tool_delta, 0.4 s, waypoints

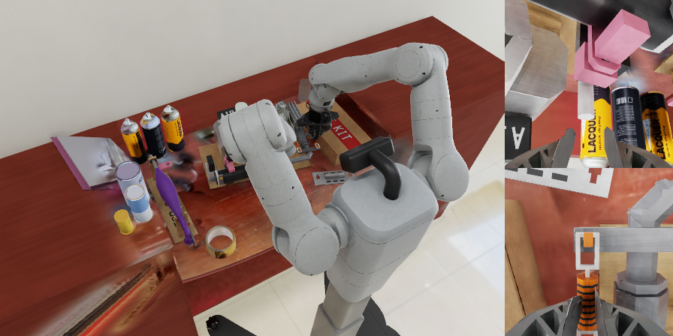R 220 1062 1042, 0 100 2, -96 0 -28, 11. L -69 979 917, -52 67 54, -70 2 -71, 24. Camera 1178, 0 76 65, 100 0 0

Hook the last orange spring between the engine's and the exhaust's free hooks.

R501500500500499499513 L500500500500500500501
